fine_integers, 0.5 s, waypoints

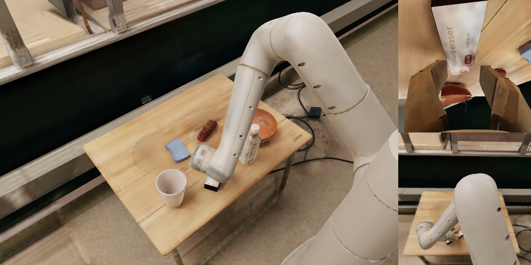R 480 50 66, 38 -47 -80, 87 47 14, 95. Camera 20 542 952, 52 -45 -73, -65 -76 0
48031,5006,6616,13356,21358,-2714,9463

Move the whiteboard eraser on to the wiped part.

48031,5006,2216,13323,21410,-2829,5530
